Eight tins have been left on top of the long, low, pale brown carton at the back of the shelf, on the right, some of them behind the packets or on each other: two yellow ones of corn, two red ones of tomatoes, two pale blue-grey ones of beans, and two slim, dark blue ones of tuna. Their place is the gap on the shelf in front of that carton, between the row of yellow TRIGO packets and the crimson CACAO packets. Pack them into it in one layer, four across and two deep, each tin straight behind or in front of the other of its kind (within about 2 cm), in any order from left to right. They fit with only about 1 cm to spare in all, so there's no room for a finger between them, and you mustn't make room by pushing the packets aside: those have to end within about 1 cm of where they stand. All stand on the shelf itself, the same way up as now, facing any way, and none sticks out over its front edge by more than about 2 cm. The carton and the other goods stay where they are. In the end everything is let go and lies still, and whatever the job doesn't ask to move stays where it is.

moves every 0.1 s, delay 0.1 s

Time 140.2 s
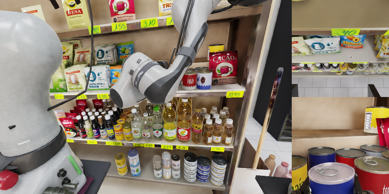C523 R532548413565505576576497435054e572464355 L433470395509589545598499481088e422448251

R500498500503501501490
R500498500503501501490
hold
hold
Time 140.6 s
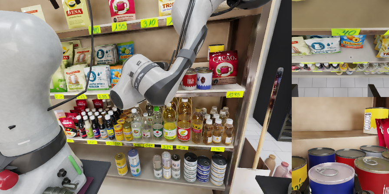C523 R533548413565504576576498435054e572465356 L433470395509589545598499481088e422448251

R499498500
R499498500
R499498500
R499498500
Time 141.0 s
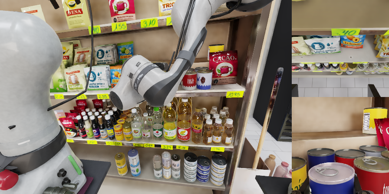C523 R533548413565503576576500435054e572466357 L433470395509589545598499481088e422448251

R500498500
hold
R500498500
R500498500
R500498500
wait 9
R501499500500499500517
R501499500500499500517
R501499500500499500517
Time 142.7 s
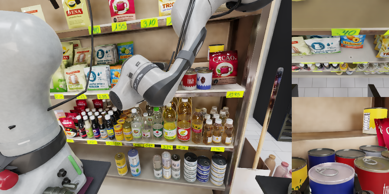C523 R532548413565503576576500435056e572466357 L433470395509589545598499481088e422448251

R501499500500499500512
hold
R501503499
R501504499
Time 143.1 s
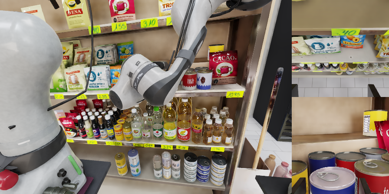C523 R532546413565502576576500435071e572466356 L433470395509589545598499481088e422448251

R500504500
R499503501
R499503501
R499502501
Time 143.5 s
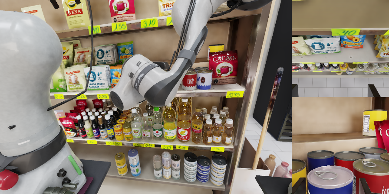C523 R533547413565502576576500435071e572466356 L433470395509589545598499481088e422448251

R499502501
R490508490
R481513480
R481513479
R480523476
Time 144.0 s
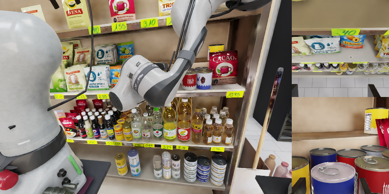C523 R530548412563504577577500437071e571467357 L433470395509589545598499481088e422448251

R484531476500503499500e478541512
R491529481500505499500e484542512
R496523487500506499500
R500516494501505499500
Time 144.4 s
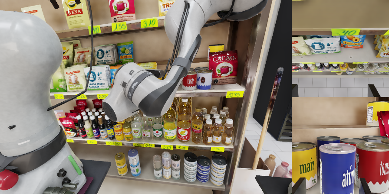C523 R525554406562505579579500438071e567472358 L433470395509589545598499481088e422448251

R505509503501505499461
R508504510502504499461
R513502515502504499463
R515503517501503499473e514511506
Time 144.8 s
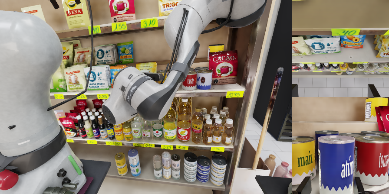C523 R526556406563505577578500437054e567476359 L433470395509589545598499481088e422448251

R515504517500502499482e516511506
R512505513499502499492
R510506509
R507506505
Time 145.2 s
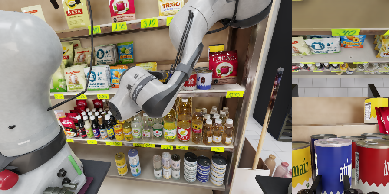C523 R530555412564503576576502435031e571476360 L433470395509589545598499481088e422448251

R506505504
R506505505e511512505
R506505506e512512505
R507505506
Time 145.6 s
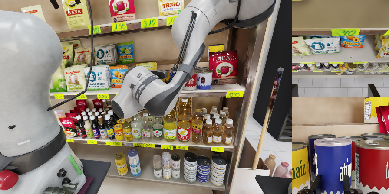C523 R532555414564503576576502435031e573476361 L433470395509589545598499481088e422448251

R506506503
R503505500
R500505498
R499505497
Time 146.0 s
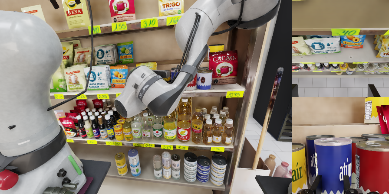C523 R534556415565503576576502435031e576477361 L433470395509589545598499481088e422448251

R499505497
R499505498
R500504498
R500503499
